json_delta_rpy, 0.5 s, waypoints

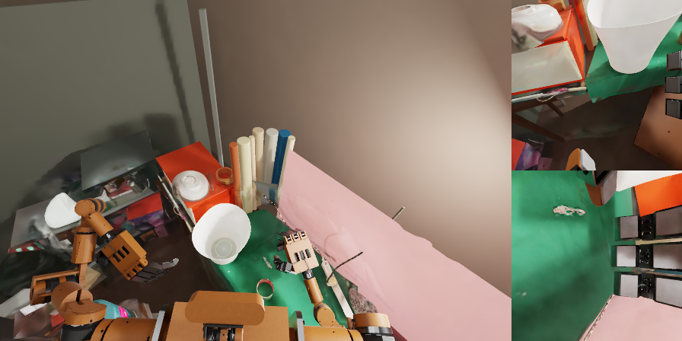R 387 -176 106, 8 34 -94, -89 45 9, 31, tips -134 -55 129, -130 -91 127, -106 -118 125, -85 -144 112. L 338 434 194, 78 3 -63, 1 -100 -3, 121, tips -132 38 143, -216 178 107, -192 209 104, -161 233 94. Camera -52 -51 1210, 66 0 -75, 3 -100 3

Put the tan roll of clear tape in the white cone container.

{"right": {"position": {"x": -41.3, "y": 47.8, "z": -11.0}, "rotation": {"roll": -9.3, "pitch": 6.9, "yaw": 30.6}, "grip": 0.26, "thumb": {"thumb_x": 0.1, "thumb_y": 0.1, "thumb_z": 0.2}, "index": {"index_x": 0.8, "index_y": 0.6, "index_z": -0.2}, "middle": {"middle_x": -0.1, "middle_y": -0.1, "middle_z": 0.0}, "ring": {"ring_x": -0.3, "ring_y": -0.3, "ring_z": 0.0}}, "left": {"position": {"x": 0.1, "y": 0.0, "z": 0.1}, "thumb": {"thumb_x": 0.0, "thumb_y": -0.1, "thumb_z": 0.0}, "index": {"index_x": 0.5, "index_y": -0.4, "index_z": 0.5}, "ring": {"ring_x": 0.9, "ring_y": -0.8, "ring_z": 0.9}}}
